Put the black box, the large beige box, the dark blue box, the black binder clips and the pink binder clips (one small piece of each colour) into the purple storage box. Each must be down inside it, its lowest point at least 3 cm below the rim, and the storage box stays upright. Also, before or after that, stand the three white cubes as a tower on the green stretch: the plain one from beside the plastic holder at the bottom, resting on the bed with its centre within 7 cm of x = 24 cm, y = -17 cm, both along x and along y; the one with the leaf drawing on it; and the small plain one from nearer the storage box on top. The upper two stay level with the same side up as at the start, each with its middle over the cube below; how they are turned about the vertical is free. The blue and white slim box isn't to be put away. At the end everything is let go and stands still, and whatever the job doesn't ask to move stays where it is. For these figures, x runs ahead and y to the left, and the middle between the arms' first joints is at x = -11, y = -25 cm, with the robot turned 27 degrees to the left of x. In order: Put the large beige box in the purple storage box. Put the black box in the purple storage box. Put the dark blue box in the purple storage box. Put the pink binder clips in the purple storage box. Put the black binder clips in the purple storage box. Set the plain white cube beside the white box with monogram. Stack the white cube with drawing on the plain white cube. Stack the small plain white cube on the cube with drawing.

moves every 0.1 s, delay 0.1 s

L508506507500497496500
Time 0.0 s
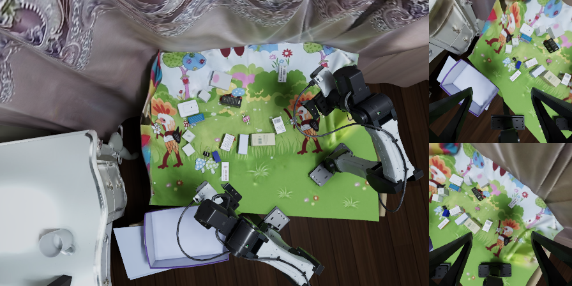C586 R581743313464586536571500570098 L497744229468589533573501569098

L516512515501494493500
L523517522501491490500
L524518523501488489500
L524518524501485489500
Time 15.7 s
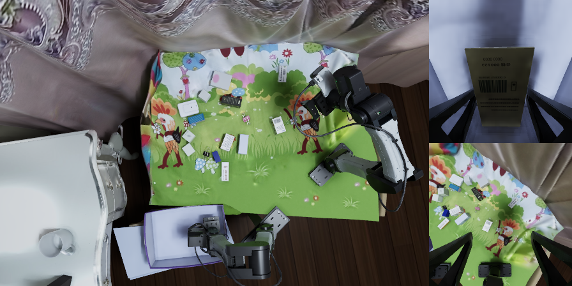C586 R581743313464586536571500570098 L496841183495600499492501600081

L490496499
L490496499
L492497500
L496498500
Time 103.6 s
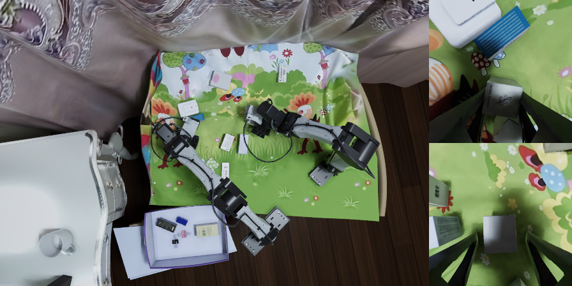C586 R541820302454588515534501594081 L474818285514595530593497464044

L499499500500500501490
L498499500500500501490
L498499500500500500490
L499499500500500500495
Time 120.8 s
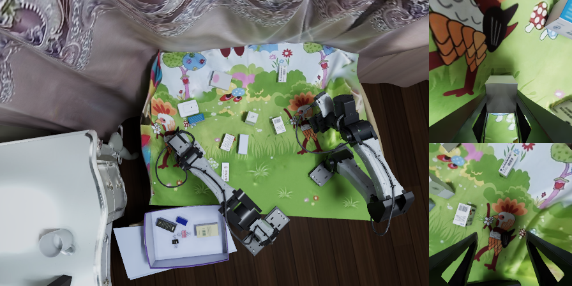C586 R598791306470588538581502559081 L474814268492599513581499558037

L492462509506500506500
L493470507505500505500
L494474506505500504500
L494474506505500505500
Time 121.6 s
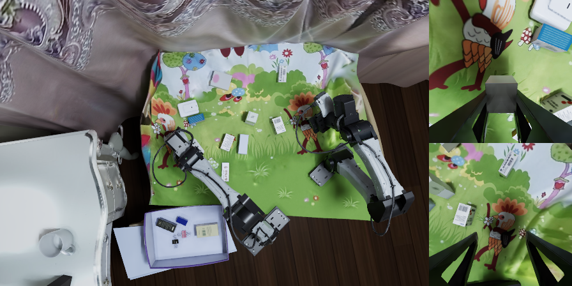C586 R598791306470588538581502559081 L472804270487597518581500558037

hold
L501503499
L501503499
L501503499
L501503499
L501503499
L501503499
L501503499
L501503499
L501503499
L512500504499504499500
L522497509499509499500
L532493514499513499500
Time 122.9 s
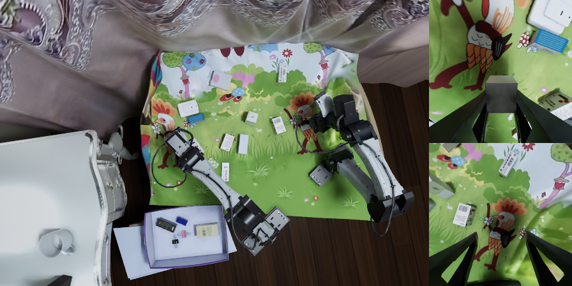C586 R598791306470588538581502559081 L472803271487597519582500557037

L540489519500516500500
L543487521501517500500
L543487520501517500500
L543488519501517499500
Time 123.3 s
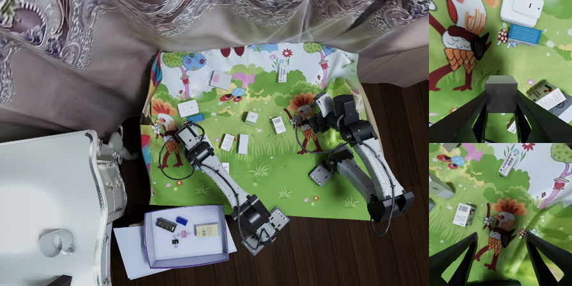C586 R598791306470588538581502559081 L483800276489597519590501545037

L543490519501517498500
L544490519501518498500
L543489520501518499500
L543486521502518499500
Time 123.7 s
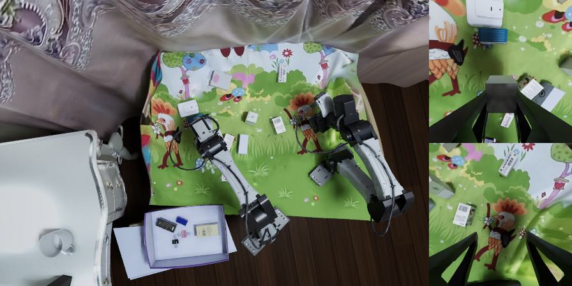C586 R598791306470588538581502559081 L495798281493598520596501528037

L542484522502517499500
L541481524504517500500
L539479527505517500500
L540480526504518500500
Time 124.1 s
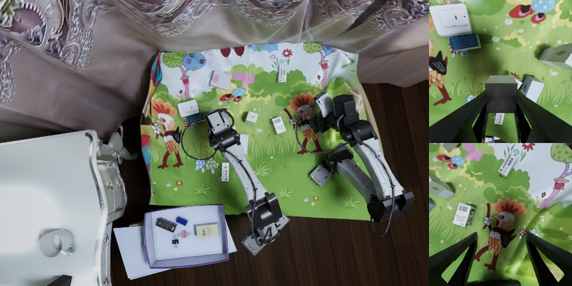C586 R598791306470588538581502559081 L508796286498598519599500511037

L540480526504518500500
L541485526504518499500
L542489525503518499500
L542494525502518498500
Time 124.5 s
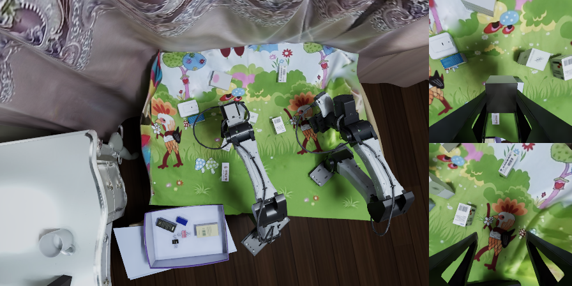C586 R598791306470588538581502559081 L520789292501598522600501493037

L542499525500518498500
L530505518499512498500
L528511516499511498500
L526513515500510498500
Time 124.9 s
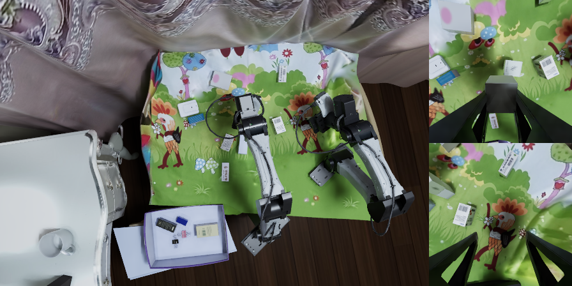C586 R598791306470588538581502559081 L531787298504597523597501477037

L527513517500511498500
L521511514500508498500
L514514512500505498500
L508516510501503498500
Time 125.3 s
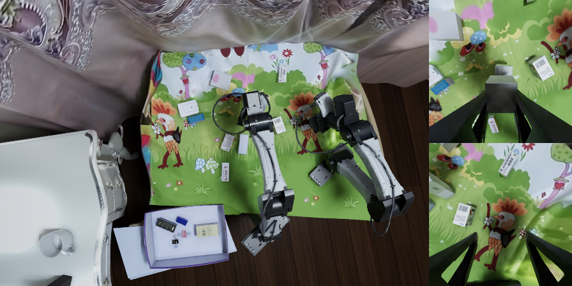C586 R598791306470588538581502559081 L536789300506597521595501470037

L508519508500502498500
L509523503498502497500
L509526500496502497500
L509525500496502497500
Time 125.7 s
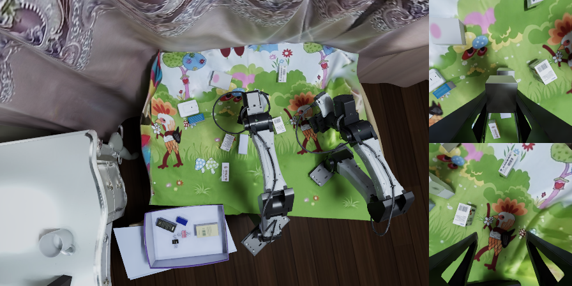C586 R598791306470588538581502559081 L536790302506597525595502469037

L509525501497502497500
L509525501497502497500
L509522500496502497500
L509519500496502498500
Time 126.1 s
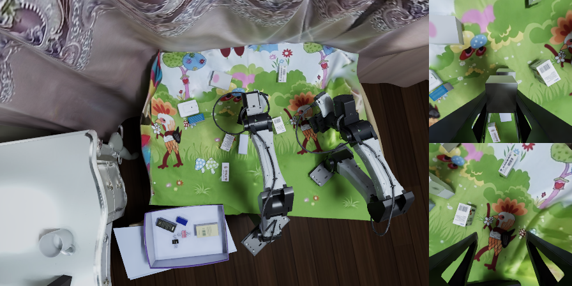C586 R598791306470588538581502559081 L536793302506597525595502469037

L509518500497502498500
L509517500497502498500
L509517500497502498500
L509515500497502498500
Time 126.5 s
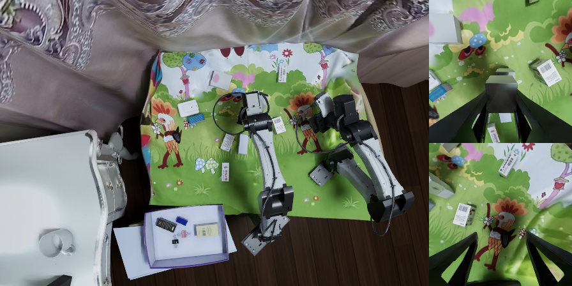C586 R598791306470588538581502559081 L536794302506597524595502469037

L508514500497502498500
L505510500498501498500
L502504500
hold
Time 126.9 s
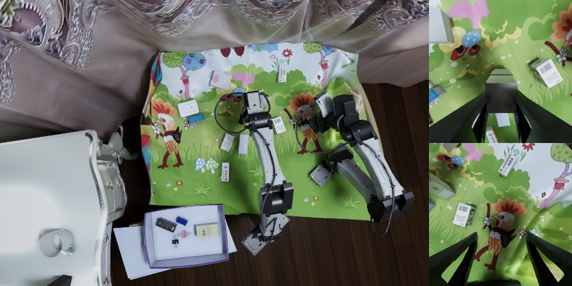C586 R598791306470588538581502559081 L538797302508597521595500467037

hold
hold
hold
L499502501
L500505501
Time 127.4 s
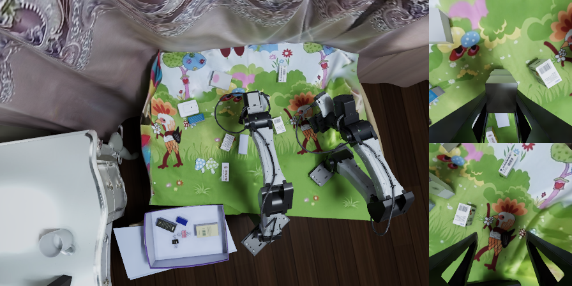C586 R598791306470588538581502559081 L538797302508597522594499467037

L500505500
L500504499
L500502500499500500540
L500502500499500500540
